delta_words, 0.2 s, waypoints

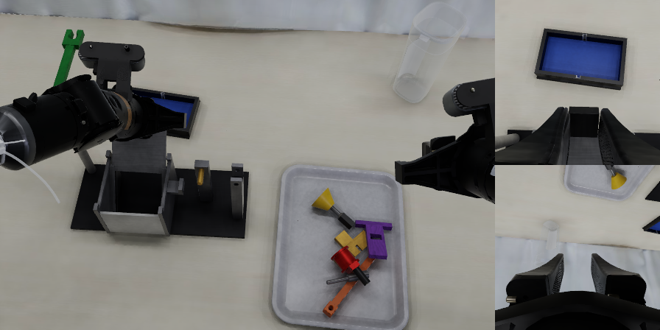R 223 486 301, -8 74 67, -99 0 -12, 32. L -161 604 432, 3 82 56, 100 2 -8, 22. Camera 743, 0 86 50, 100 0 0

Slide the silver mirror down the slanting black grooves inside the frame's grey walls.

R open 1 L left 1 down 3 near 3 tipaway 0 close 13
